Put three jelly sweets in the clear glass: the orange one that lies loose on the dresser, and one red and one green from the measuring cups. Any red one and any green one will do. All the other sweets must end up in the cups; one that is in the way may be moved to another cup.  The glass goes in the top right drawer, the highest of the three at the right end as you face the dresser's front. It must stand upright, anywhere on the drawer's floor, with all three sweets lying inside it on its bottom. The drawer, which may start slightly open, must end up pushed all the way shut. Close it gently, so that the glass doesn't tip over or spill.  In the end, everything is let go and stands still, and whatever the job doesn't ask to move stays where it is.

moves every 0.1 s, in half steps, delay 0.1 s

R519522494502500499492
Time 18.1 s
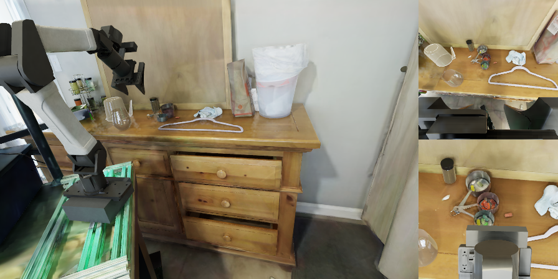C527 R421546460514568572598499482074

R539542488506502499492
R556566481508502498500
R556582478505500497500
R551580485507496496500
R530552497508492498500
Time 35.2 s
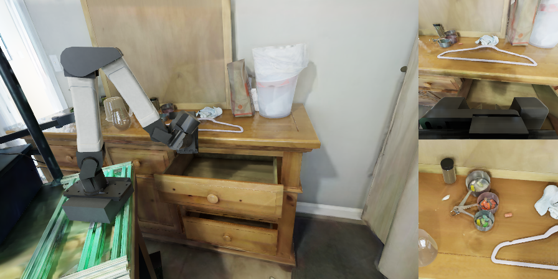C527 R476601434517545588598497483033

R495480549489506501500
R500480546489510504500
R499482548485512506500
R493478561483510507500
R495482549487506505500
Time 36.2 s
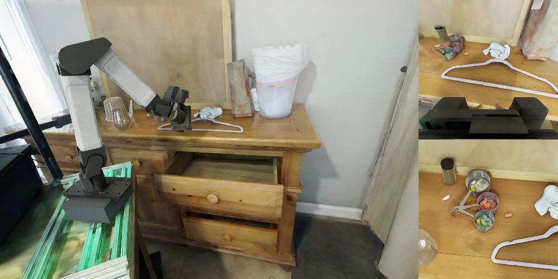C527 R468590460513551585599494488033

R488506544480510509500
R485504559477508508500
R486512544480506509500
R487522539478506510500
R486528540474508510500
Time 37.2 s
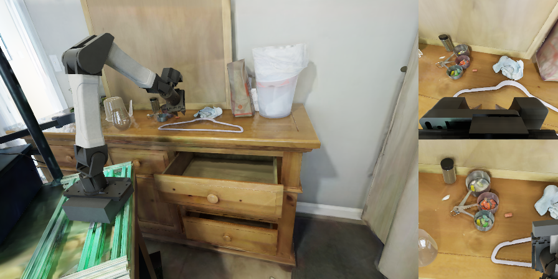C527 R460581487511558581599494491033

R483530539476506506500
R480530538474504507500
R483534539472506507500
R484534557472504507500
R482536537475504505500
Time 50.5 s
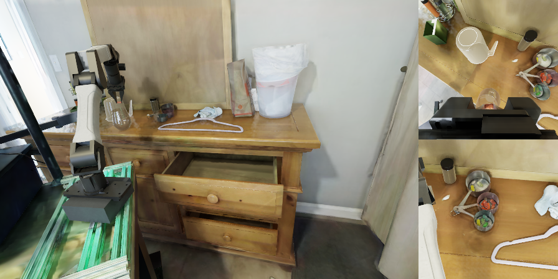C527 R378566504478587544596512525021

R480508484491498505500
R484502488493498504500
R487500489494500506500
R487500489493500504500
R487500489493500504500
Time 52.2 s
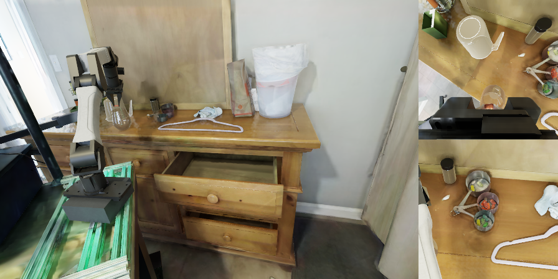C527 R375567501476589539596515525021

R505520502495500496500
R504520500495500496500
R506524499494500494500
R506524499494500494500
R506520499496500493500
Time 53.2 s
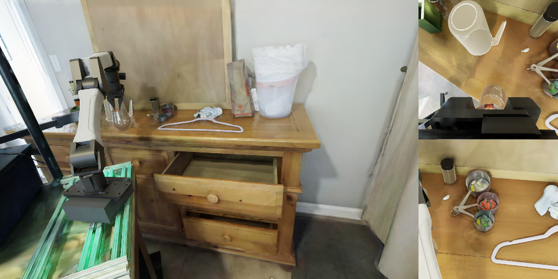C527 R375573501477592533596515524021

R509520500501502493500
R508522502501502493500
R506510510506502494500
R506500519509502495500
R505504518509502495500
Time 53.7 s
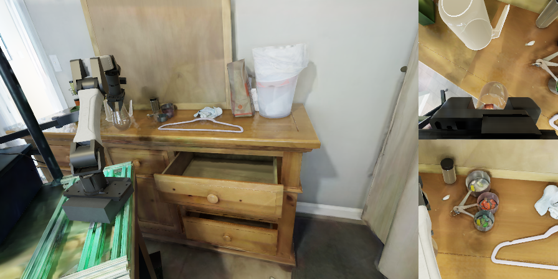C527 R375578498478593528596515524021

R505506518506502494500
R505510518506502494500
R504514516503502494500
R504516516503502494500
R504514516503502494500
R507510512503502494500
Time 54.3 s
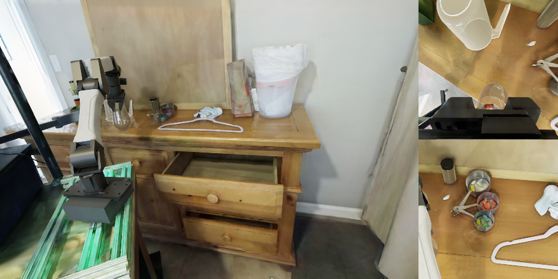C527 R375579499478594528596515524021

R507504512503502494500
R506502510504502495500
R506502510503502494500
R508504507503502494500
R506504506503502494500
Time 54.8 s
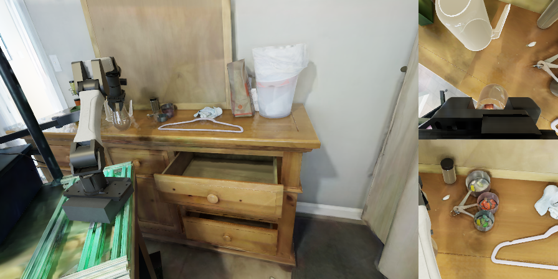C527 R375579500479593529596514524021

R505504504
R505504504
R502502503
R502502503
hold
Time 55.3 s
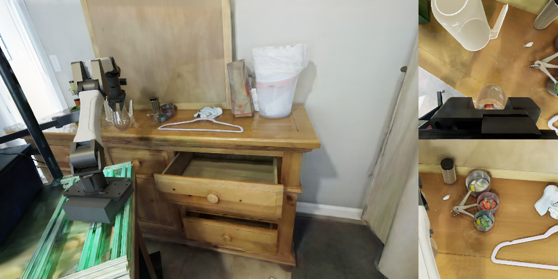C527 R376580500481594529597512523021

hold
R499498503501500502514
R499496503501500502506
R499496503
hold
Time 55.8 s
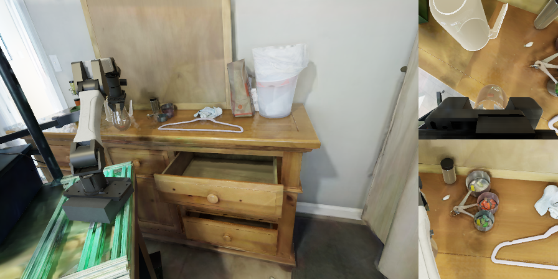C527 R376580500482594529597512523026

R500470500508500502500
R502444499514500504500
R502416499519500505500
R503386496525500504500
R503364496531500506500
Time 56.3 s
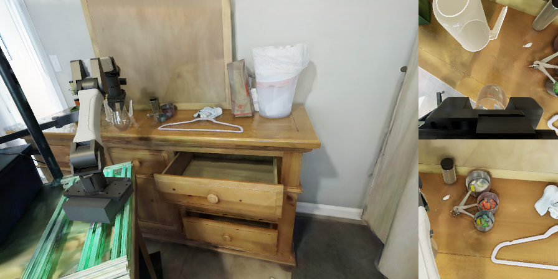C527 R376577500481593532597512523026

R504356495533500507500
R527388512532500505495
R552426528531502503495
R571472541526502502495
R586500548522500499496
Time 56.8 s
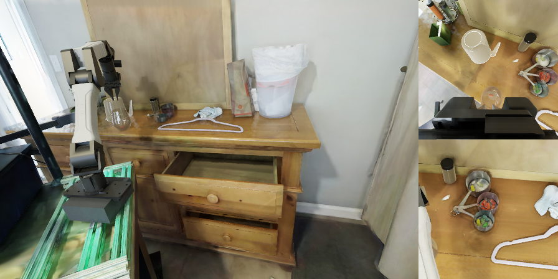C527 R380561503480585548597510523020

R584504556524498498495
R573496558527494499500
R565496560528492501500
R564502558525492500500
R566512557525492500500
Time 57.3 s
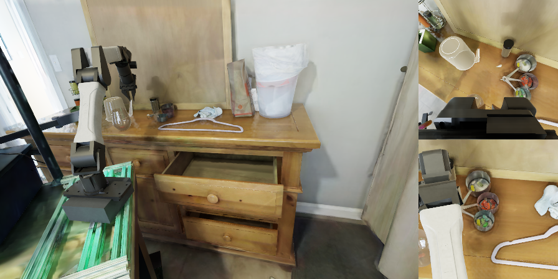C527 R396565513483580558598506520016

R569524558522492499500
R570538557518492499500
R569540558517492497500
R570542557517494497500
R569536558520494498500
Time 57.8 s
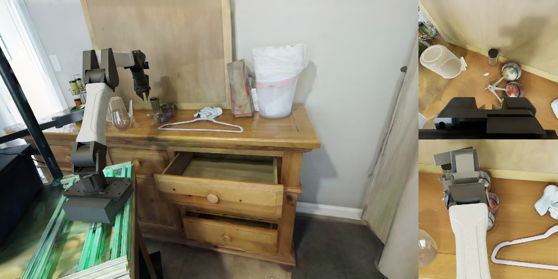C527 R410571523485573566598503519016

R570528560520492498500
R571524561521492497500
R566518562521492497500
R546506545517492497500
R534502541517492497500
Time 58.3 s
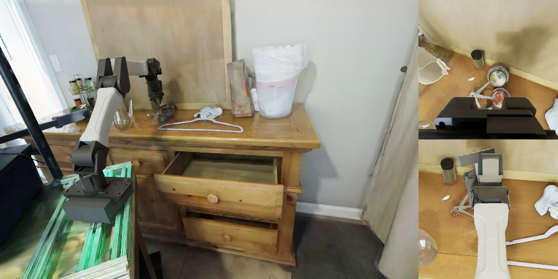C527 R423578531487569571598501518016

R525502537517492497500
R523506538517492497500
R522506531513492499500
R522510527511494499500
R517506523508494498500
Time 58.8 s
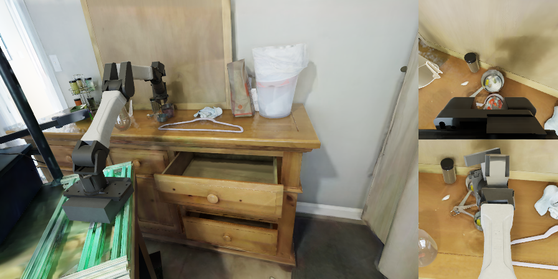C527 R426581536487564575598499518016

R514504522508494498500
R510500517506494499500
R509504516504494500500
R508508514504494500500
R507512512502494499500
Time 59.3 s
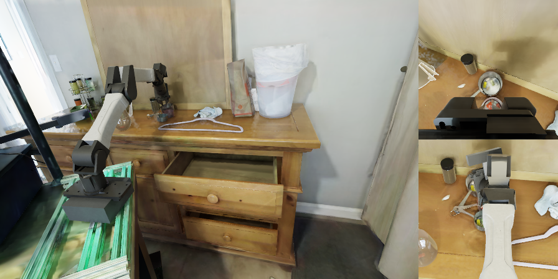C527 R428583539487563577598498518016

R505516509502494499500
R507512508502494499500
R505508504500494500500
R505504504502494499500
R505504502502494499500
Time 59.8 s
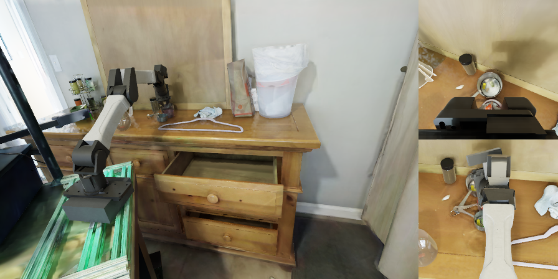C527 R428584541487562577598498518016

R503506498500494500500
R503506498500494500500
R503506498
R505506497
R505506497
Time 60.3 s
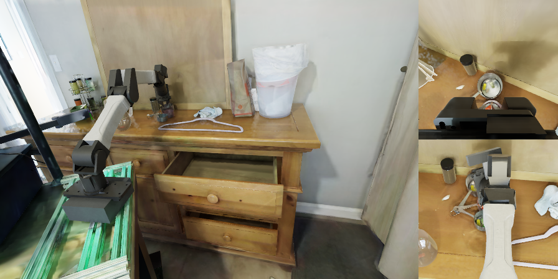C527 R428584541485562577598498520016

R503506498
R500506500
R497506499
R497504499
hold
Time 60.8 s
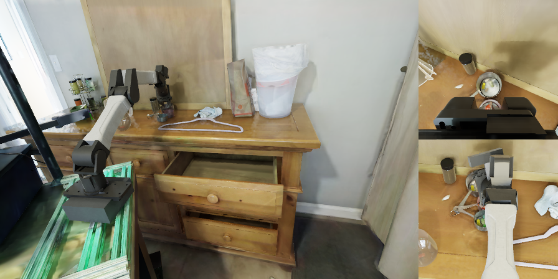C527 R429585541485562577598498521016

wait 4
R497504499
R497510499498500501500
R499512498
R499518498496500500500
R498524497
R498526497
R498524497496500500500
R498528497
R498530497494500501500
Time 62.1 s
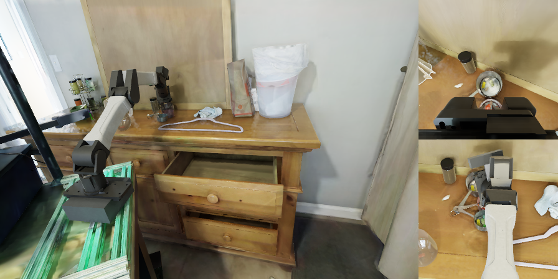C527 R429587540485563577598498521016

R497536495494500501500
R497536495494500501500
R498528497
R498528497494500501500
R498532497494500501500
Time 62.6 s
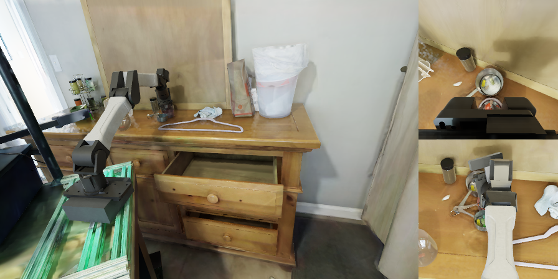C527 R429590540485564575598499521016

R498532497494500501500
R498522497
R498512497
R499510498
R498514497496500500500
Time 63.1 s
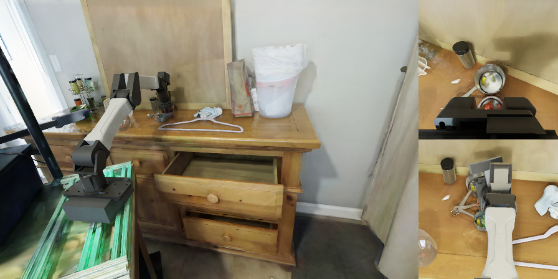C527 R428595539484566573598500521016

R499510498
R499508498
R499506498
hold
hold
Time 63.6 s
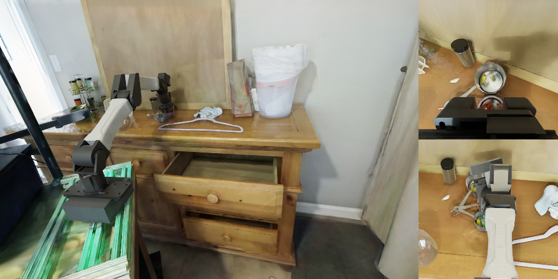C527 R429596540484566573598501521016

R498500497
R498502497
R498504497
R500504496
R501504497
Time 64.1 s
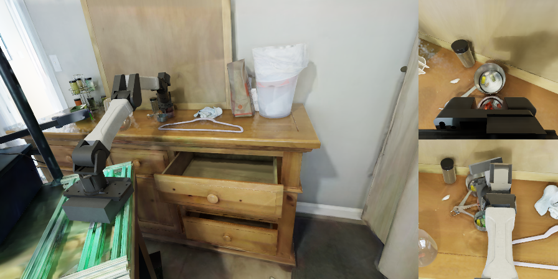C527 R429595539484567573598501521016

hold
hold
R502500499502500499495
R500500500502500499495
R500500500502500499495
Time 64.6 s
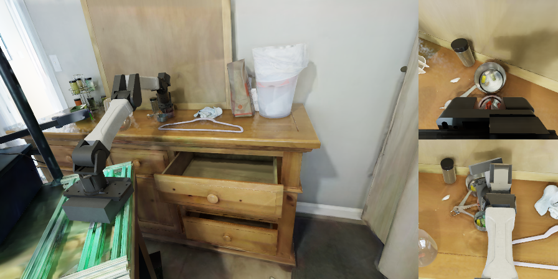C527 R428596539484568572598501521008

R501496502502500499495
R504494503502500499495
R502494503502500499495
R501494502502500499495
R501494502502500499495
R501496502502500499507
R501496502
R501496502
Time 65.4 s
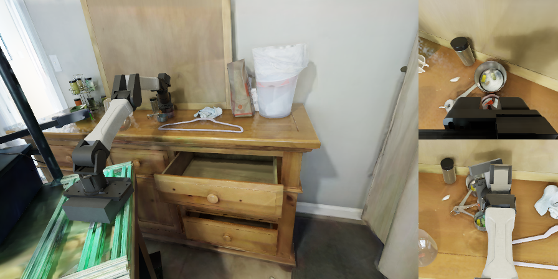C527 R428596539484568572598501521005

R501496502
R501496502
R501496502
R501496502
R501496502
R501496502
R501496502
R501496502
R501496502
R501496502
R501496502
R501496502
R501496502
R501496502
R500496500
R501496502
R501496502
R501496502
R500496500
R500496500
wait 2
R499480503504500500500
R500464504506500499500
R501446506511500499500
R502430508512500498500
R502414508515500498500
R500406509517500497500
R502402508517500497500
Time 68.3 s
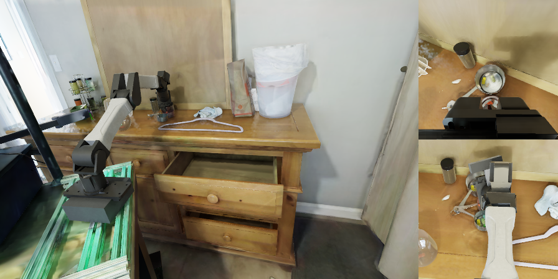C527 R429591540484565574598499521005

R501402506517500497500
R481410490510500494500
R462416473503502494500
R443428456495502491500
R423444449491502491500
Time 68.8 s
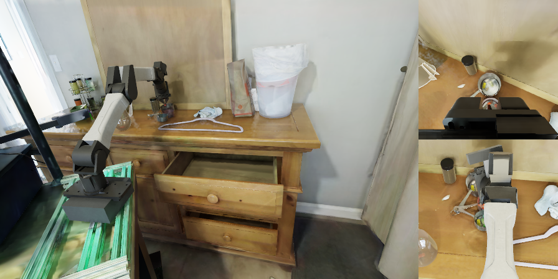C527 R427577538488562578598495519005

R412464441485502490500
R437490448483504494500
R446500443481506495500
R451502436476508495500
R446498423474510494500
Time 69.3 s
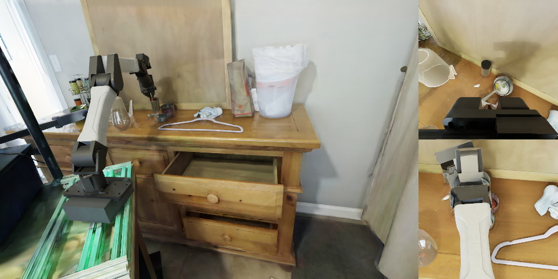C527 R413571531491566575597489522005

R455492436479510496500
R443486434479508496500
R438486429477508496500
R435490420474510494500
R450496430477510496500
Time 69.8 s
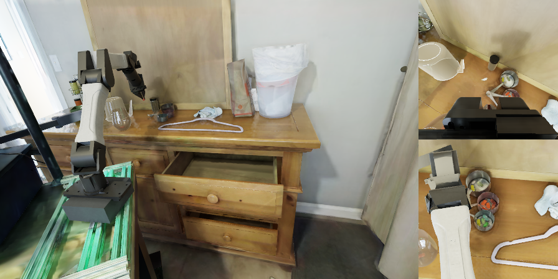C527 R401567523496572569596485522005

R450492427477510496500
R451492424476512495500
R444490415473512492500
R454488429478510494500
R451480433481508495500
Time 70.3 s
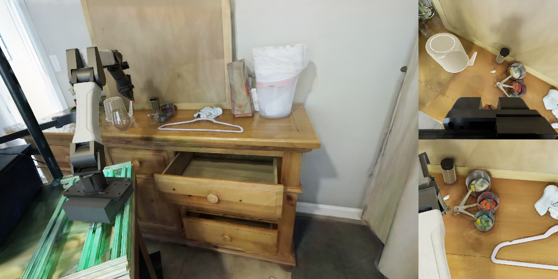C527 R390566513501579561596482522005

R460474440484510495500
R464474442485512494500
R467480445486510496500
R472494449485508497500
R482508455483508498500
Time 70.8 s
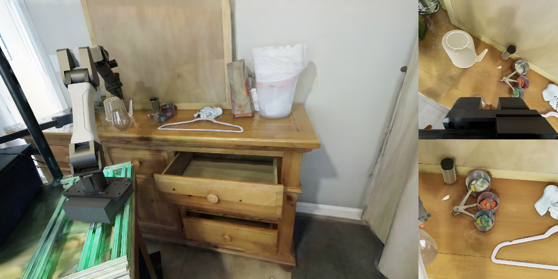C527 R382563507505582557595479522005

R490512466485508497500
R493520472486508499500
R491530475485508497500
R488540475483506498500
R486542476482504496500
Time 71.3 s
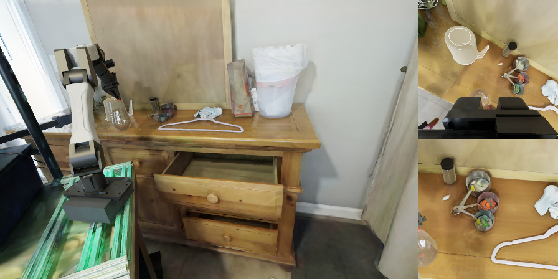C527 R381561504507583555595478520005

R487546477482504496500
R489544481483504498500
R493540483484506500500
R494536485486506499500
R494532485488504500500
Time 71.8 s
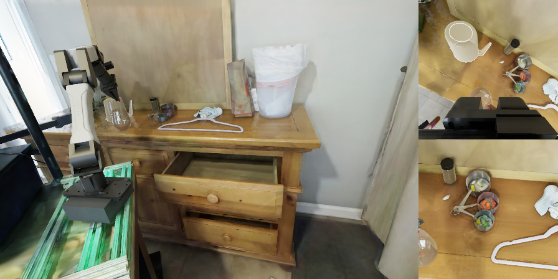C527 R380563503508584553595478521005

R496532484488504500500
R496534484488504500500
R496532484488504500500
R497530486487502498500
R499526489490502499500
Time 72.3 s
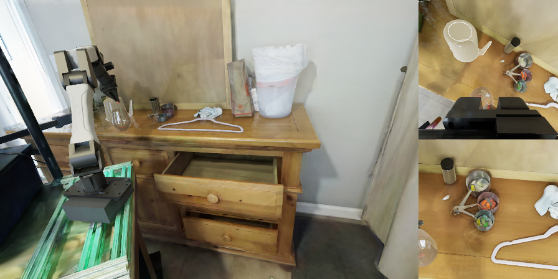C527 R379564503508585551596479520005

R501514493
hold
R501488502
R501488502
R501488502
R501490502
R501490502
R501490502
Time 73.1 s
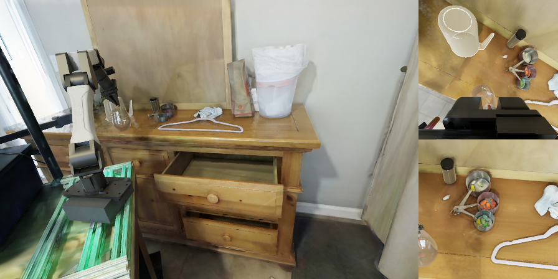C527 R379568501510588547596479520005

R500488504
R500486504
R500486504
R500486504
R500486504
R500488504
R500488504
R500490504
R500494504
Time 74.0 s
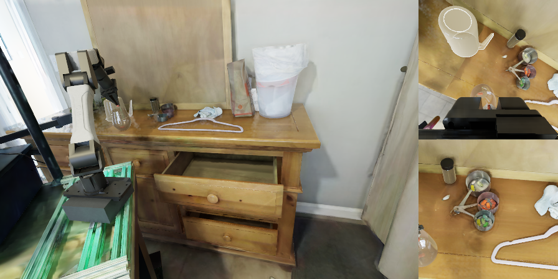C527 R379567501509588547596479520005

R500498504
R500498504
R500498504
R499504503500498500500
R497512504497498499500
R499514503
R499520503495500498500
R499528503494500497500
R498530501492500498500
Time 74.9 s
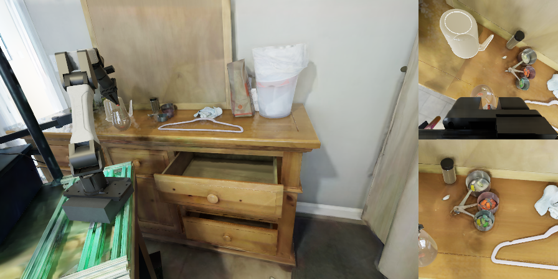C527 R379567501509587548596479520005

R502542499489500497500
R502550499486500496500
R501554497485500494500
R501560497484498495500
R503566496481500495500
R502568495481500495500
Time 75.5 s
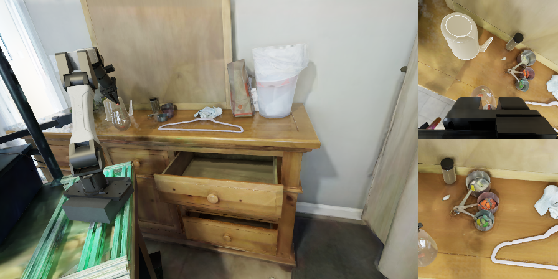C527 R379567502509587549596479520005

R502568492481498495500
R504570486478500494500
R505570488478500494500
R505574488478498494500
R506576485478498494500
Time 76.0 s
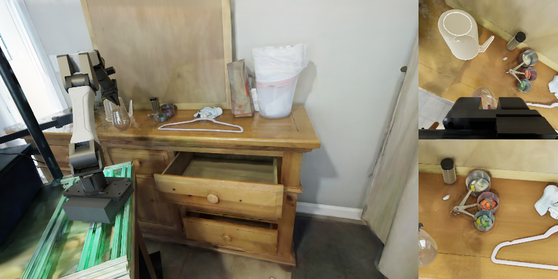C527 R378569503509587548596479520005

R506568485481498495500
R506572485481498495500
R507576484481498495500
R506570490484498495500
R505564493484498495500
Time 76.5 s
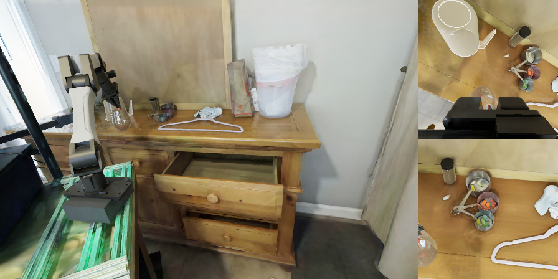C527 R379574502511589544595478521005

R505556497486498496500
R505560497486498496500
R508562498484498495500
R508566498484498495500
R508570498481498495500
R509564495484498495500
R510556492484498495500
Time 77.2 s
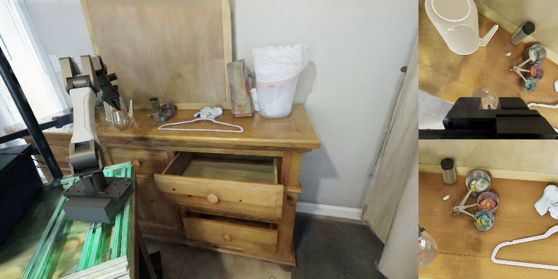C527 R378576503511589543595478521005

R510550490484498495500
R510550490484498495500
R510550490484498495500
R510550490484498495500
R509546488485498497500
R508532486487500498500
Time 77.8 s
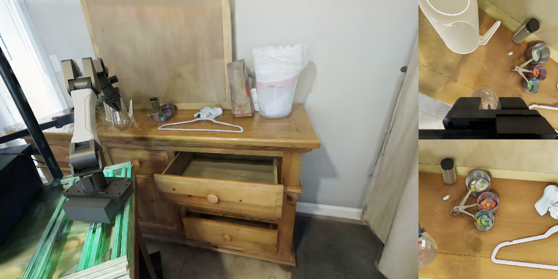C527 R379581503512591540595478522005

R504512491493500499500
R499500494
R496498497
R496500500
R496500500
